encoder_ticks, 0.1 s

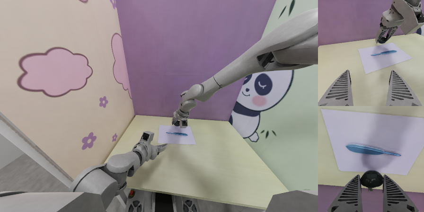R joints 52 -24 -149 -107 -19 0 35, 462 -132 70, 47 0 -88, -2 100 -1, 68. L joints 100 13 21 -160 -1 72 2, 265 35 86, 75 -33 -57, -41 -91 0, 118. Base. Camera -118 23 578, 86 0 -50, 0 -100 0
2636,1773,355,829,1829,2045,2444,68,3191,2202,2290,225,2033,2863,2071,118,0,0,2048

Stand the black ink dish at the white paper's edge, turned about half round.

2627,1779,373,858,1772,2103,2406,63,3191,2202,2290,225,2033,2863,2071,120,0,0,2048
